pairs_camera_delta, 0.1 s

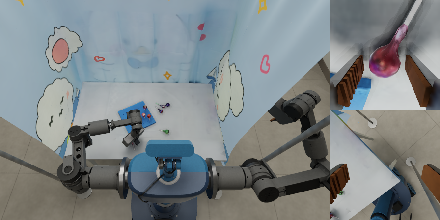R 504 22 979, -3 22 98, 70 70 -14, 68. L -217 194 1281, -25 35 90, -68 60 -43, 39. Camera 1229, 2 -50 -86

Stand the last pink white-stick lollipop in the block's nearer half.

R: position x=+0 y=+0 z=+0 | L: position x=-2 y=-2 z=+1 rotation rx=-6.0 ry=+5.4 rz=-2.7 grip=+1
